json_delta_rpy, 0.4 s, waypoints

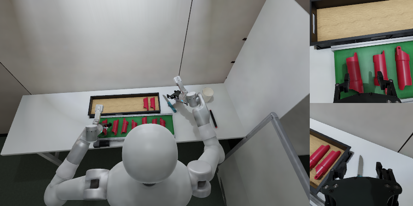R 638 -190 140, 67 38 -64, 49 -87 -1, 60. L 418 286 127, 61 -4 -79, -6 -100 1, 57. Camera -149 -12 1237, 54 -4 -84, -5 -100 1

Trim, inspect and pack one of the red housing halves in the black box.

{"right": {"position": {"x": 0.7, "y": -2.6, "z": -0.3}, "rotation": {"roll": -0.5, "pitch": -0.1, "yaw": 0.0}, "grip": 0.84}, "left": {"position": {"x": -12.7, "y": 20.1, "z": -9.4}, "rotation": {"roll": 1.3, "pitch": 4.8, "yaw": 2.1}, "grip": 0.80}}
